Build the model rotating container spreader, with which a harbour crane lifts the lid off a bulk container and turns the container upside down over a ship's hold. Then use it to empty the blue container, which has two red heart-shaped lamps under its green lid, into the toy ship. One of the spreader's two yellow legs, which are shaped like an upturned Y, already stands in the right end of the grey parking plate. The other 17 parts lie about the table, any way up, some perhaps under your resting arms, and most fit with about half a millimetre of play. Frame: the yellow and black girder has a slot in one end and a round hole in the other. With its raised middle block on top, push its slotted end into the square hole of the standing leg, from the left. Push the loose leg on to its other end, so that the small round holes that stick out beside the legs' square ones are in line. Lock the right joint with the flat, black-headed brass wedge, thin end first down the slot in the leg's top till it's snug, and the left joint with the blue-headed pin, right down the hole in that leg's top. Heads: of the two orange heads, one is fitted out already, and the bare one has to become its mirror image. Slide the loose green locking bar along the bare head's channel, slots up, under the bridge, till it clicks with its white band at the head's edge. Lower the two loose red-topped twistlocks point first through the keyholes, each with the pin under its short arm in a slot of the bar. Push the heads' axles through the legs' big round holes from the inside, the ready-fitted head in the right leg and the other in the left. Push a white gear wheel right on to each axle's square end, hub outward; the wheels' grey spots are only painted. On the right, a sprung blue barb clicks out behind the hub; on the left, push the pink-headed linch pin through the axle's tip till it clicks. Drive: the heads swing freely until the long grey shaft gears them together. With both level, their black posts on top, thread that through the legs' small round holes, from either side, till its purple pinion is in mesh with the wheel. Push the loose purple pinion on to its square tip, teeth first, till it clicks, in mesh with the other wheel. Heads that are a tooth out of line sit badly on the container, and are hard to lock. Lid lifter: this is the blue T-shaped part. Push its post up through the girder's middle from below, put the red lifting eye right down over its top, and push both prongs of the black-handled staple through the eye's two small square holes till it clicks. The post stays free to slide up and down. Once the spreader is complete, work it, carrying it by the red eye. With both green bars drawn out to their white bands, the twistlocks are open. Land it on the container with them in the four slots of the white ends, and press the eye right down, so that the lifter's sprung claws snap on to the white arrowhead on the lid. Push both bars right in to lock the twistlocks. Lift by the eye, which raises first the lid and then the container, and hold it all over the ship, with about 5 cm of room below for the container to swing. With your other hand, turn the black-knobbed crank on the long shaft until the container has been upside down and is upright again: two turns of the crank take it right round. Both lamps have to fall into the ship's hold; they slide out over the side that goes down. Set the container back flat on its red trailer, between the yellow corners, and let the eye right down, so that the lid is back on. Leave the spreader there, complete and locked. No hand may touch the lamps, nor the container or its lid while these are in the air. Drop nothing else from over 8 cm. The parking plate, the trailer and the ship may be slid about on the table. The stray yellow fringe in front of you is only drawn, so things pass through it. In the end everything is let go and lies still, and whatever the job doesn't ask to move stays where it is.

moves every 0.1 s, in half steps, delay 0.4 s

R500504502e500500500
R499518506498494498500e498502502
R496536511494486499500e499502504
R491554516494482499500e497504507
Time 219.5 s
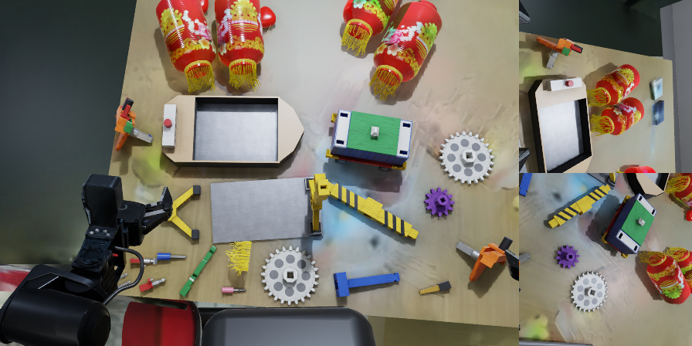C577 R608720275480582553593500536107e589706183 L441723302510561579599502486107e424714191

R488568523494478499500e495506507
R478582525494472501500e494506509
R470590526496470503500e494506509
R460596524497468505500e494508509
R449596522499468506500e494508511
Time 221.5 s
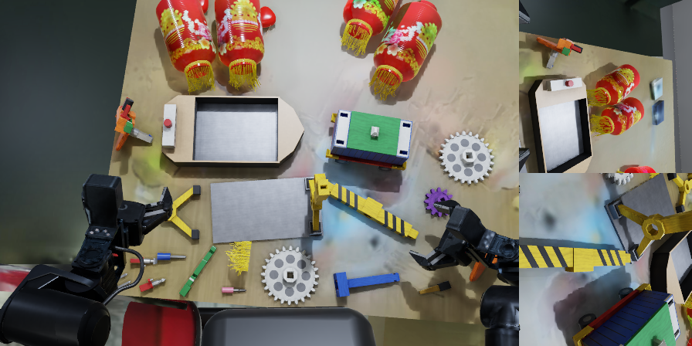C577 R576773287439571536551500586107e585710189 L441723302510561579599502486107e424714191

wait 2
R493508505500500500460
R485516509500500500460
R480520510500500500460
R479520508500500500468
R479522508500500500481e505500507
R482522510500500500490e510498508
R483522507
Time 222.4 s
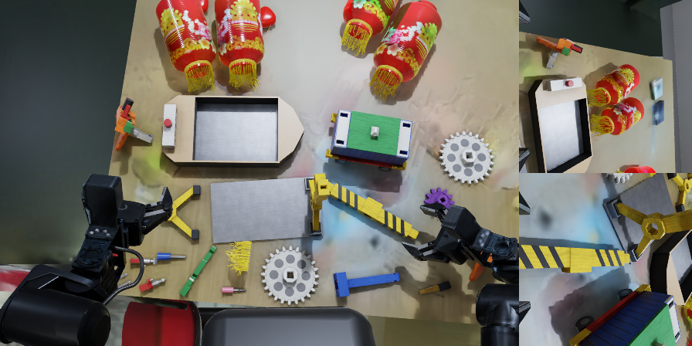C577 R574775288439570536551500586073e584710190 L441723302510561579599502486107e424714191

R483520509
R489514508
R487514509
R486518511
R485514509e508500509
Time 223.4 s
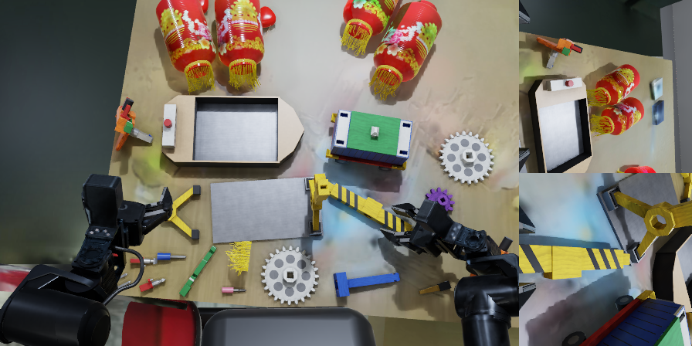C577 R566784293438570536551500586048e584712195 L441723302510561579599502486107e424714191

R500502502500500500460
R502502502500500498463
R502502500500500498473
R502500500500502500473
R502502500500502500473
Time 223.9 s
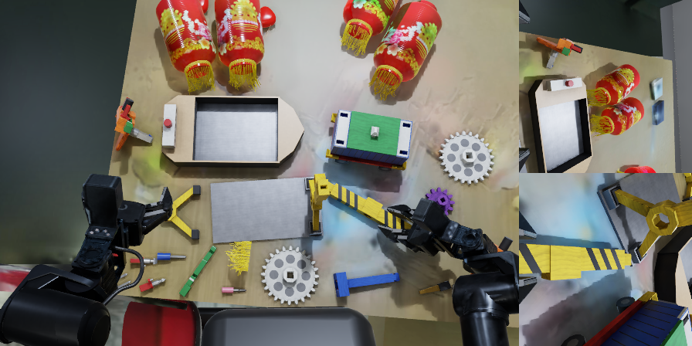C577 R565785293438570536551500586032e584712196 L441723302510561579599502486107e424714191

R502492498
R502480498
R502472500
R502470500e516490487
R504470497e516490487
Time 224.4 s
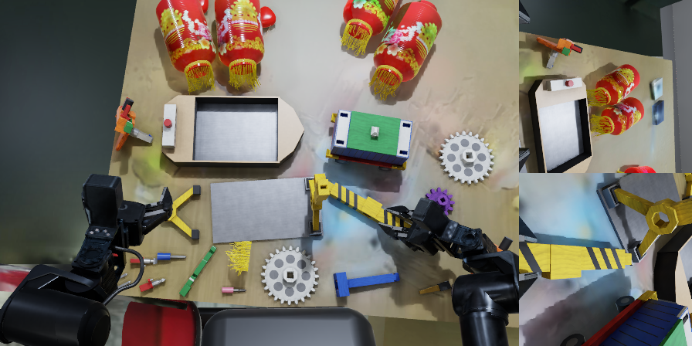C577 R565785294439570536551500586028e584712196 L441723302510561579599502486107e424714191

R503480495
R502478498
R504474499
R506468499
R506478497
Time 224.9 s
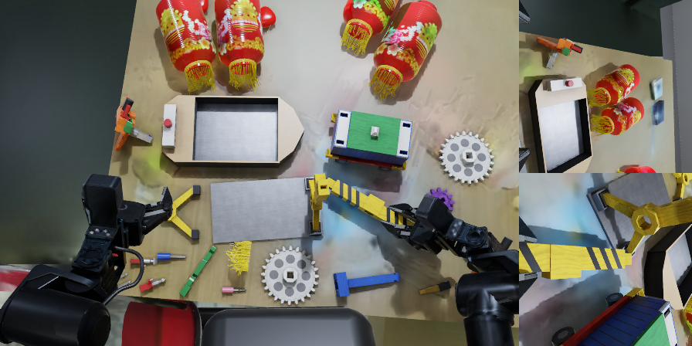C577 R565779294439570537551500586028e586711194 L441723302510561579599502486107e424714191

R504490497
R504498497
hold
hold
hold
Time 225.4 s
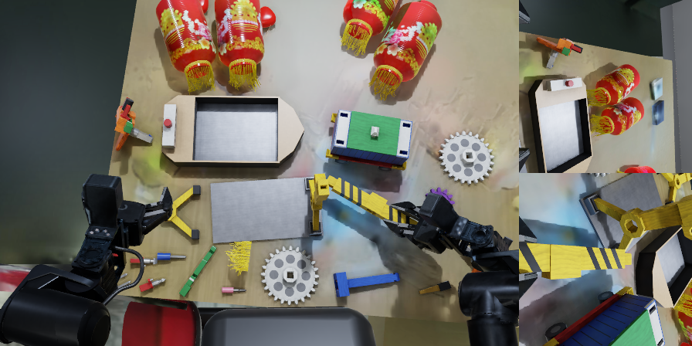C577 R564773293439570536551500586028e586710192 L441723302510561579599502486107e424714191

hold
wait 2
L480498502500504500460
L460496504498506498460
L457488510494516499460
L470480516491528498469e408476552
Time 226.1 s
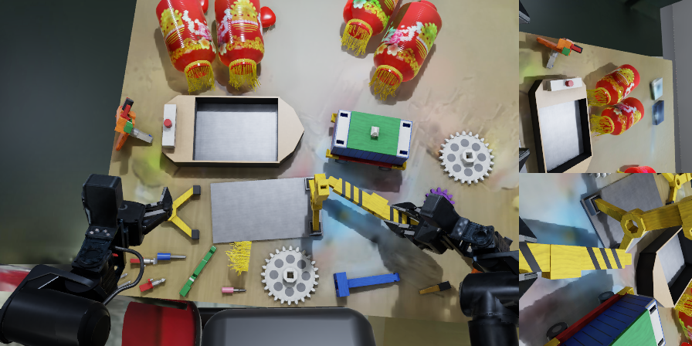C577 R565773293439570536551500586028e586710192 L441723302510561579599502486107e424714191

L482472524494532499482e398466561
L484474523492530502491
L506474521491532498500
L517472523493532497500
L529474521491532498500e425442565
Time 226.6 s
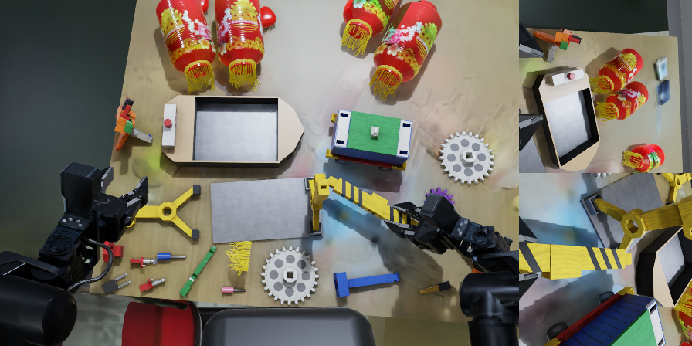C577 R565773293439570536551500586028e586710192 L437721303525564573595497469053e411711198

L536474519491534498500e427434567
L533476524492532500500
L547476519491534498500
L555474520491534496500e458430575
L557474520491534498500e464426578
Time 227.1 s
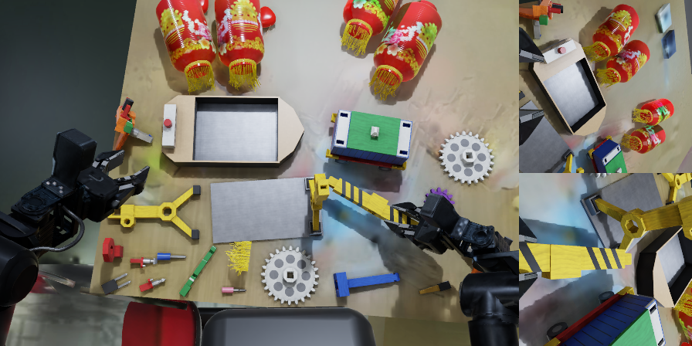C577 R565773293439570536551500586028e586710192 L441715307545568558583491445048e394701212

L555478522492532500500
L565476520491532498500
L544482516496520499500
L547484513498518498500e508470551
L561484511495522497500e518470562
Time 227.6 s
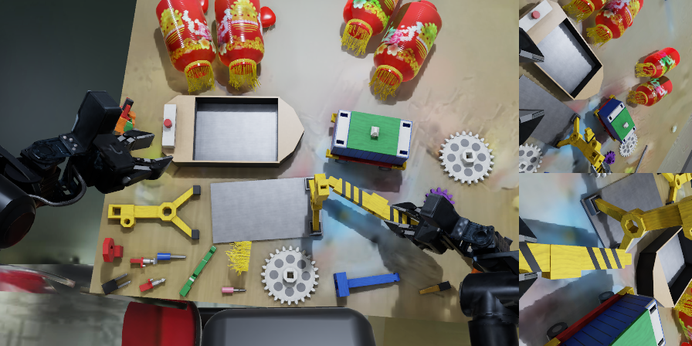C577 R565773293439570536551500586028e586710192 L455709311563570533561482423048e383684231

L555484510496520499500
L555484512496516499500
L553488508496514499500
L550490507498514498500e522482541
L536492505498510500500e512478530
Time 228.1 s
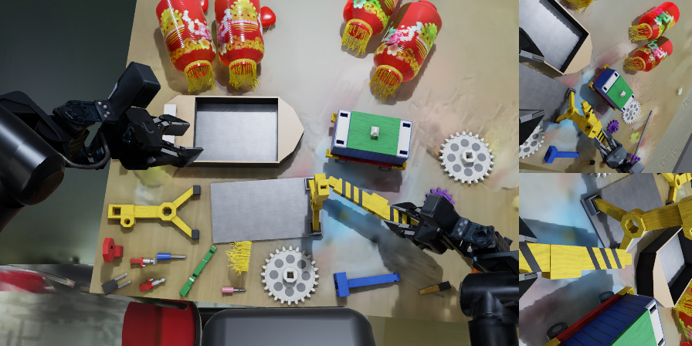C577 R565773293439570536551500586028e586710192 L469705314570570516543476413048e386678247

L527494505
L525496503500504500500
L523498502
L519498502500504498500
L515498501e498482511
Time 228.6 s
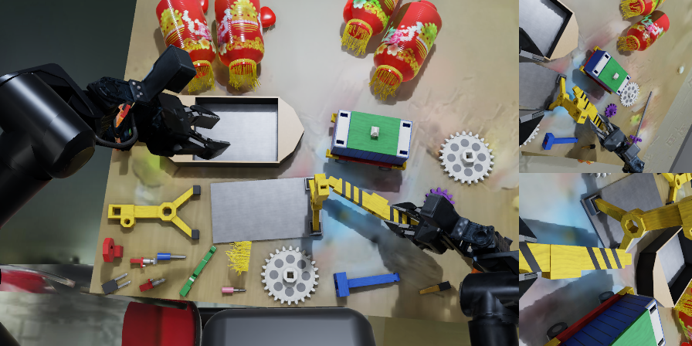C577 R565773293439570536551500586028e586710192 L480703316571570506534473410048e392675257

L513500502e496478509
L507500505
L509498502498502500500
L510498500
L506500501
